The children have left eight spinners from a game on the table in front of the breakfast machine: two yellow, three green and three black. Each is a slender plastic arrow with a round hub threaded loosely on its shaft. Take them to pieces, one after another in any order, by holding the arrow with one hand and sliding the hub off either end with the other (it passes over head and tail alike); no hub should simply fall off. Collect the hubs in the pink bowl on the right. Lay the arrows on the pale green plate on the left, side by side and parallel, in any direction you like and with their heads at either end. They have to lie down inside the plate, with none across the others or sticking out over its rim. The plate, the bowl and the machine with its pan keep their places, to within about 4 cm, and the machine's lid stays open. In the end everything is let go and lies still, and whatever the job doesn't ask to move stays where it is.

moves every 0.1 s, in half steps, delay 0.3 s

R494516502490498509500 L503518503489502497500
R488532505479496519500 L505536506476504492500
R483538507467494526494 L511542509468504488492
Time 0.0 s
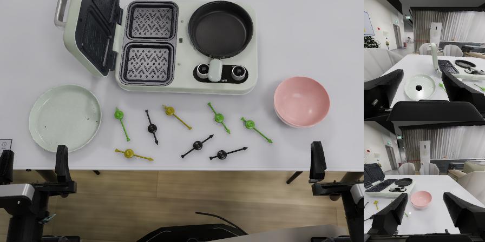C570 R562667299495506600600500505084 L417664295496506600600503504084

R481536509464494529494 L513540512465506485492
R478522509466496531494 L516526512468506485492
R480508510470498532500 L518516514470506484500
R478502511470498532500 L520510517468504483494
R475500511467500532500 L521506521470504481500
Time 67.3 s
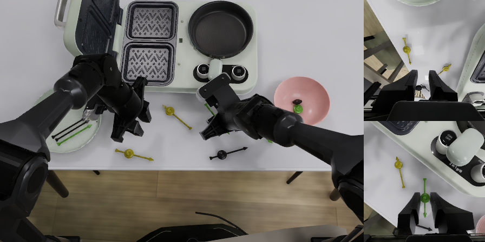C570 R504707325473590533576499565019 L466697317526595484534507594022

R469490468500476503500 L538498501502512493505
R469492468500476503500 L541496501502512493500
R476496473499482501500 L533496501502508493500
R482498476499486501500 L527496500500506494500
R483498478499488501500 L523498501500506494500
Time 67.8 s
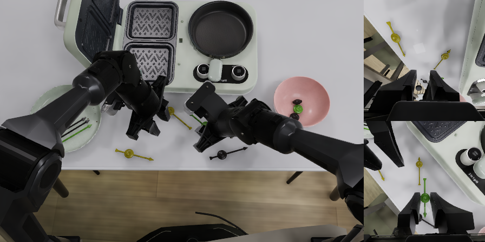C570 R498704320465589529564499577019 L475696317529594482544504590026

R483498478500488503500 L523496501502506496500
R484500479499490501500 L523496501503506495500
R486500481499490501500 L523496501503506495500
R484498482500490503500 L523496501502506493500
R485498484500492503500 L520496501502504496500
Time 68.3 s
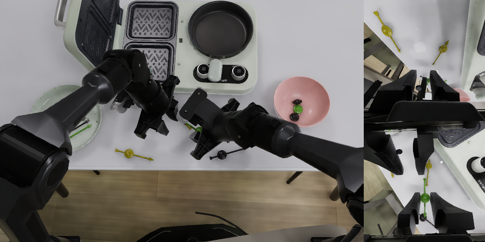C570 R494703316462588526555499583019 L479696317530593481548502588026

R489500488 L514496501
R493500493 L508496501
R495502494 L506496500
R495502494 L504496502
R495502497 L504496502
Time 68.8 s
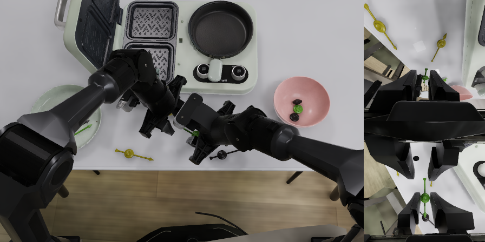C570 R493702314460588525551499586019 L482696317531593481552501586026

R496500498 L504498502
hold
hold
hold
hold
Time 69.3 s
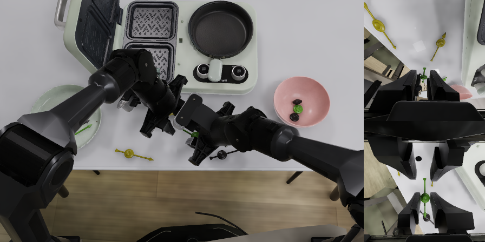C570 R492702313459588524551500586019 L483696317532593481552500586026

L514514495499500499500
L529530488
L536538487500500497500
L533538489
L520528493
L511518498
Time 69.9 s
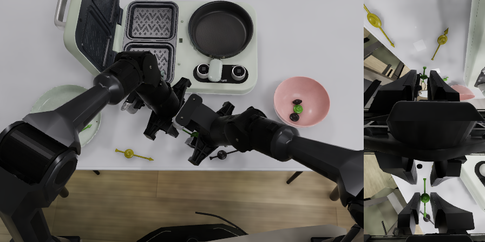C570 R492702313459588524551500586019 L486698316532592479552501585026

L504512499
L503508497
L503506497
L503504497
L503504497
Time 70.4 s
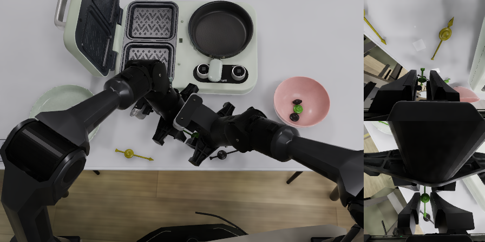C570 R492702313459588524551500586019 L489702315533592480552500585026

L503504497501498499474
L503502497499500499474
L500500497499500499488
hold
hold
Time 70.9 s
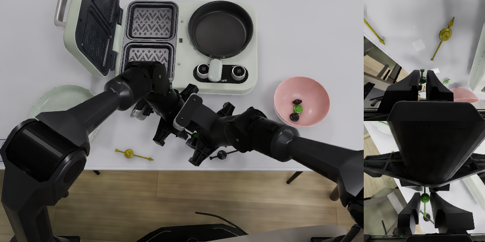C570 R492702313459588524551500586019 L489703315533592481551500586007

hold
R501500499 L497498503
R504500496 L494498505501500501499
R510500494 L488498508
R518502490 L482496510
R525504486 L475496514
R529504482 L469496517
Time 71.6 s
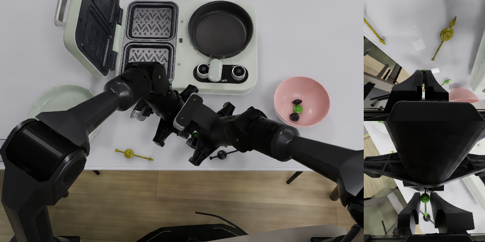C570 R492702313459588524551500586019 L489703315533592480551500586002

R524504484 L471498518
R525506486 L471498518
R526506485 L470498521
R528508483496498496500 L468500521
R529508482496498496500 L468500521
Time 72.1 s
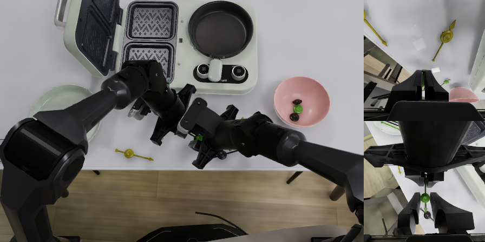C570 R494702312458587525551500586019 L488702315534592479552500586002

R529510482496498496500 L468500521
R531510481496500496500 L468500521
R525510483496500496500 L472500517
R519512486496500496500 L475500514
R516512488496500496500 L479500513
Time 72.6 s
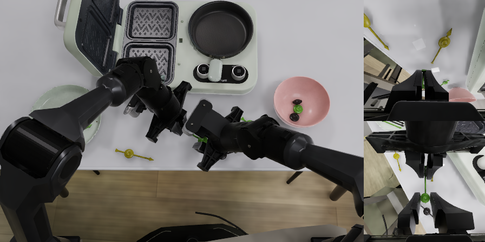C570 R497702310457587525550499587019 L485702317534592479551500586002

R515512490496500496500 L481500512
R515512490496500496500 L482500510
R515512490496500496500 L482500510
R513510491496500496500 L485500510
R510506494 L493498507
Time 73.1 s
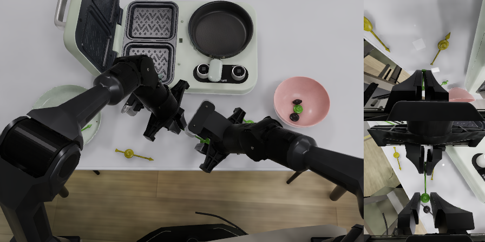C570 R498702310457587525550499586019 L484702318534592480551500586002

R507504496 L497498503
R504502499
hold
hold
hold
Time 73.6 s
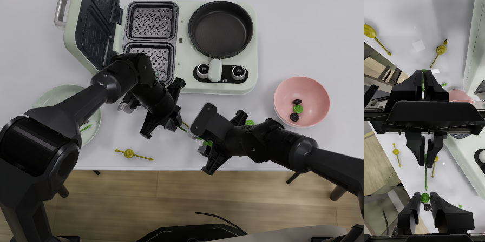C570 R499703309459588524551500586019 L482702319533593481551500586002

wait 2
R519496510495506497500 L475500490500488503499
R540490521489514497500 L449500481500476506499
R555484529486520494500 L426502480498466507499
R559480530486522494500 L416506486501462507499
R561480529485524492500 L415506495501462507499
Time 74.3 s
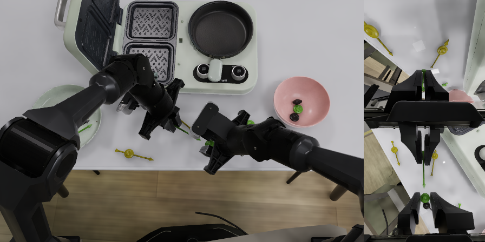C570 R502703310461589523553502585020 L479702317532593481548501588002

R562482528485524492500 L414508499502462509499
R562482528485524492500 L415508506502462509499
R561482526485524492500 L413510508501462507499
R561482526485524492500 L413510510501462507499
R562484525485524492500 L411512512501464507499
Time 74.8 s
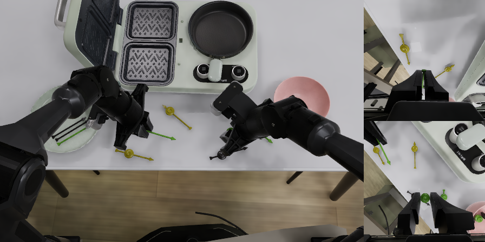C570 R515699316470593520567506574020 L462701315532594490523503597002

R564488526484524491500 L411512512501464504499
R564492526484524491500 L411512512501464504499
R564498526485524489500 L412512509501462504499
R564504526484524488500 L413512510501462504499
R564506526484524488500 L412512509500462503499
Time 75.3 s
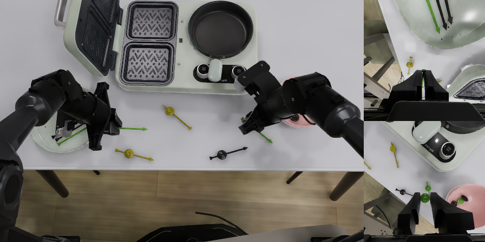C570 R527695323477596518579507561020 L446700317531595498500502600002

R562508528482524489490 L412512509500462503499
R564508526485524489490 L412512509500464503499
R564508526485524489504 L412512509500464500499
R561512523487524488500 L413516508500464500499
R555516520487522488500 L422520508500466500499
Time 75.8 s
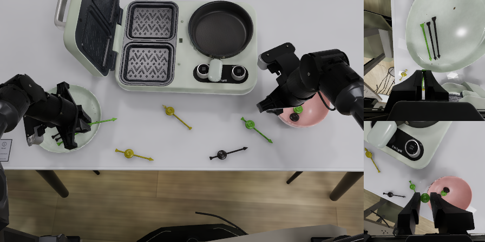C570 R540694331487598514589505545020 L429700319529595507474501597002

R542518511486518491500 L443522508500474500499
R528526505489512494500 L457534509500480497499
R520530498490508495500 L467542508500482497499
R514532495493506495500 L471546507499484499499
R512530495493504495490 L477544501499486499499
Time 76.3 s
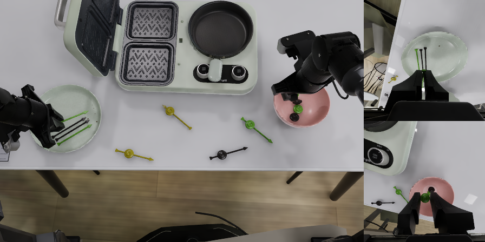C570 R550696337496599511595501530020 L414700320527595514454500589002

R509524495495502497504 L483536499497490497499
R506522492 L490534498496494498499
R505522490 L496534498
R503524492496500498490 L496536498
R503524492 L497536497
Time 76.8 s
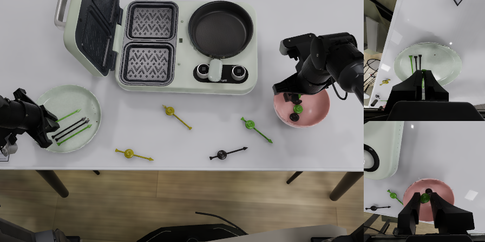C570 R552701338498600508597500526020 L409704322527595518446499584002

R505524490496500498504 L497536497
R505518490 L499532496
R503512489 L499526496
R503508489496498498514 L499522496
R503506489496498498513 L499522496
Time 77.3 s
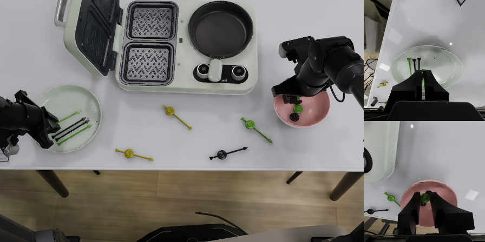C570 R552704338498600508597500525020 L409707322527595518446500584002

R503506489496498498508 L499522496
R503506489 L499520496
R503504492 L499516496
R503502495 L500510497
R502502496 L501504499500500500514
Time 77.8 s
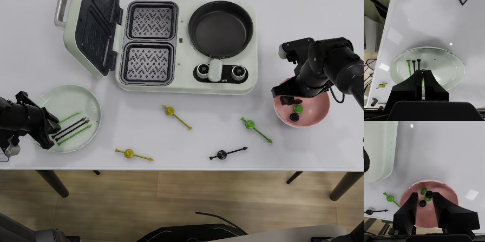C570 R552705338498600507597500525031 L409708322527595517445500584002

R502502496 L500502500500500500509
L500500500500500500505
hold
hold
hold
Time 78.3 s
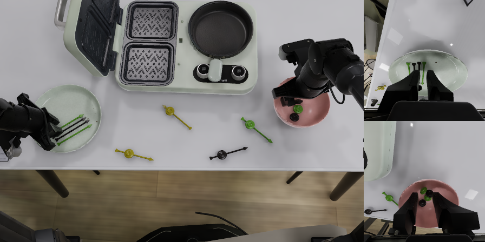C570 R553705337498600507597500526031 L409710321527595517445501584012

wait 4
R496472498 L507476496501504501500
R495446497499504501500 L516452494501510504500
R478434493498520507500 L541448485501520510500
R462434491496534514500 L562456477499528514500
R444454485495546518500 L574474472500532516500
R430470479492550521500 L579488465498534515500
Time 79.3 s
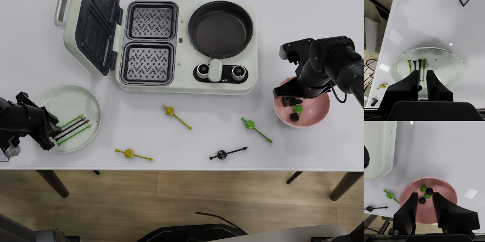C570 R553701337499600505597500525031 L411705321525595517448499586012

R425480476489550521500 L577496466499534517504
R423484477489550521500 L577498472500534518500
R425486476487550522500 L574500475500532518505
R424488474486552520500 L574500477502532517500
R424488471483550520500 L572500476502532517505
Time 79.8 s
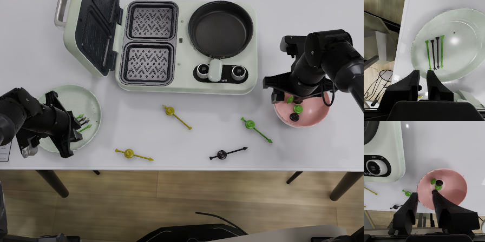C570 R543696333491600501599509493031 L428702314519598509471497596015

R424490471483550520500 L574500475502534517500
R422490473482550519500 L575500476500534516505
R424492474479550519500 L574498477500534516500
R442492482486536515500 L547496490502524511500
R447494485486532515505 L542500490499522511500
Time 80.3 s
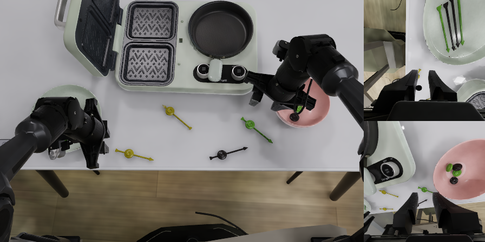C570 R530696329481598496590516460031 L444703308511599504496497600022

R448496487487530512505 L538502488497522511500
R448496487487530512500 L541502485497522511500
R455496489488522511500 L527502492498516510500
R459494493491520511500 L522502494498514510500
R461494495491520511500 L517502495498512510500
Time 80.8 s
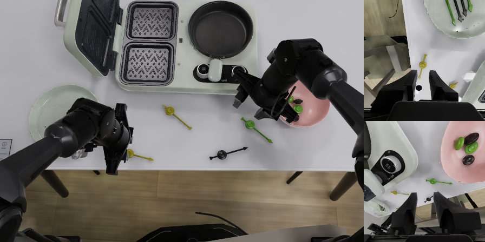C570 R521696326475596493578516439036 L455702304507600503512497599023

R462492496492518509500 L517500495499512508500
R462492496494516511500 L514500495498512507500
R463492498495516510500 L513500497498512507500
R465492499495516510500 L510500496498510507500
R466492498492516509500 L510500496499510508500
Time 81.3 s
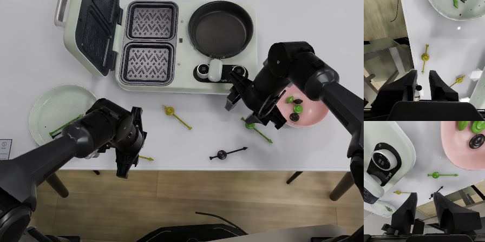C570 R517696324472596490571514431036 L461702303504600501519498598023

R469492498494514508500 L509500498501510507500
R472490498497510508500 L503500500501508507500
R476490500497506508500 L499500501500506506500
R479490500499504508500 L496500504500504506500
R480490502499504508500 L496500504
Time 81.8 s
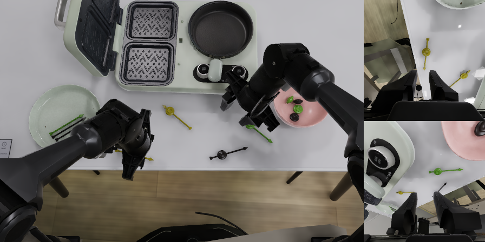C570 R514696324470595490566513426036 L464702301503600500524500597023

R480490502499504508500 L496500504501504504500
R484492500500504506500 L494500502
R490494501 L494500502
R494496502
R497496503
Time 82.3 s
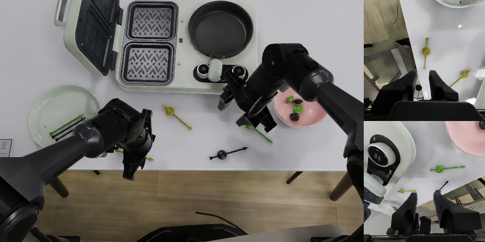C570 R513696324468594490564514425036 L464702302502600499524500597023

hold
hold
hold
L501526501
L500552506
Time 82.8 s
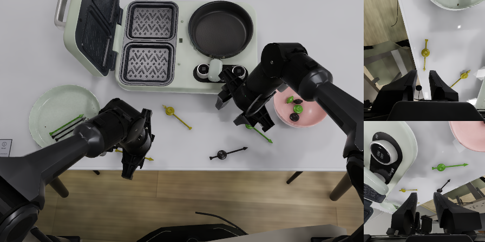C570 R512695324467594490563515424036 L463702302500600500526500597023

L501560507
L501556504
L501538504
L500528503
L500516503
L499508501
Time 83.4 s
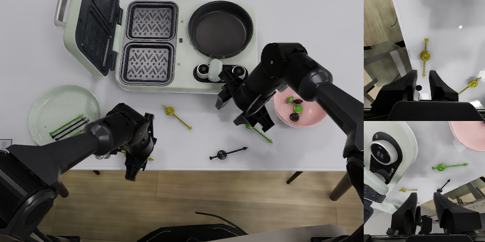C570 R512695324467594490563515424036 L463711302499600499525501597023

L499504501
L499504501
L499504501
L499504501501500499494
L499504499501500499494
L497504497
L497504497
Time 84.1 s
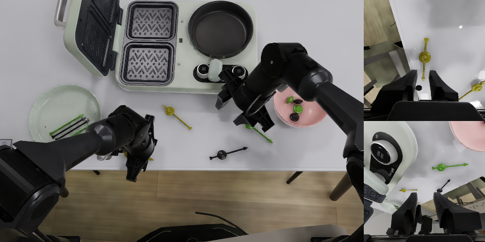C570 R512695324467594490563515424036 L463713302500600499525501597022

L497504497
L497502497
L496504496500500500483
L496504496500500500483
L496502496499500501495
L497502497
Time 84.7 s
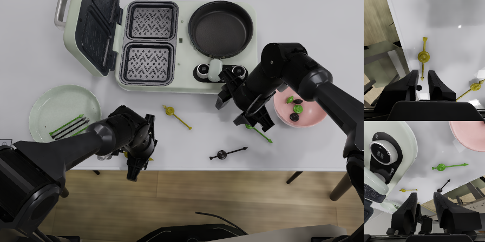C570 R512695324467594490563515424036 L463713303500600500525500597012

L497502497
L497502497
L497490497500506500499
L499478499500512500499
L500476500500528497499
L504474502503538495499
L508476506506546492499
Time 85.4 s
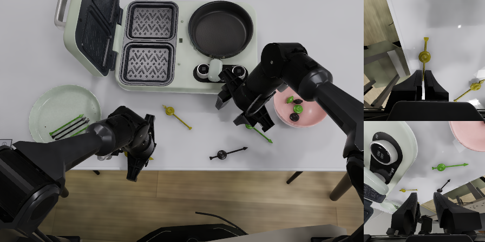C570 R512695324467594490563515424036 L463713303500600500527500596002

L512478508505546490499
L511480509506548489499
L513480512508546491499
L515478514509546489499
L516480515511546488499
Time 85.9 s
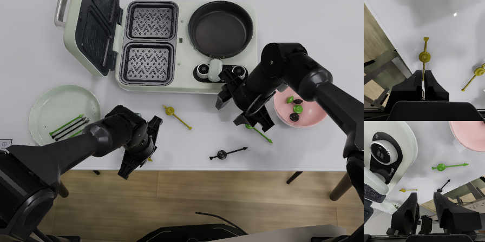C570 R512695324467594490563515424036 L463711302503600500553498585002

L519478518512546489499
L519480518513546488499
L520480520513546488499
L521478521515546487499
L520478522516546488499
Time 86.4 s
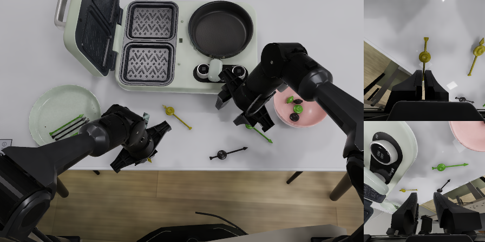C570 R512695324467594490563515424036 L464710302506600500579495561002

L520478522516546488499
L520478522516546488499
L521478524518546487499
L523478525519544488499
L523478525519544488499
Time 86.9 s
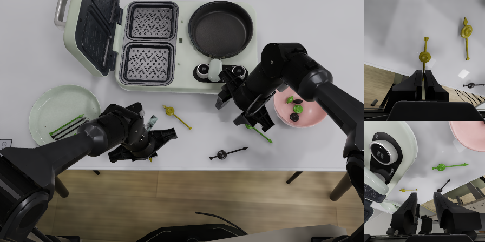C570 R512695324467594490563515424036 L466709303511599501595489530002

L523478525519544488499
L523476525521546487499
R490500495496504501500 L524476527523544487499
R481502493494508502500 L524476527523544487499
R469502490491512505500 L523476525522544489499
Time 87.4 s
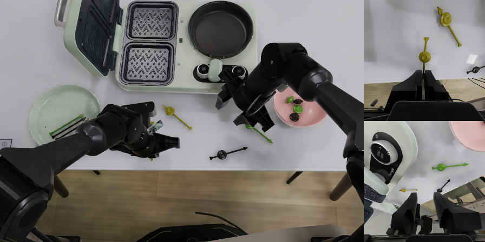C570 R512695324467594490563515424036 L467709305516599502599484495002

R465502488488516505500 L521478524522544489499
R461502489488518505500 L520478525523544490499
R461502492490520506500 L521478527525542489499
R459502493491520505500 L520478525525542489499
R459502493491520505500 L520478525525542489499
